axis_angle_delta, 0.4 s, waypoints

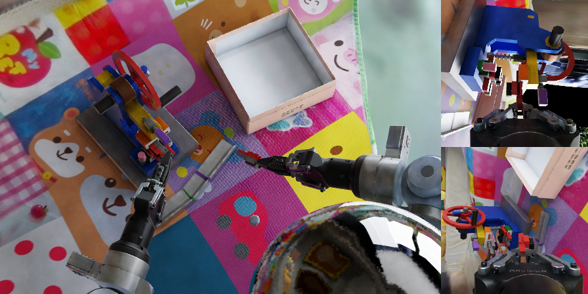R 354 -130 126, 61 63 -48, -33 -34 -88, 10. L 432 20 124, 75 -66 -4, 9 3 100, 10. Camera 33 93 1113, 35 -15 -92, -40 -92 0

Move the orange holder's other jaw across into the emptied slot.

right position: -0.1 0.1 0.0; gripper: 0.0
left position: 0.7 0.1 0.2; rotation: -0.05 -0.91 0.42 0.9; gripper: 0.0
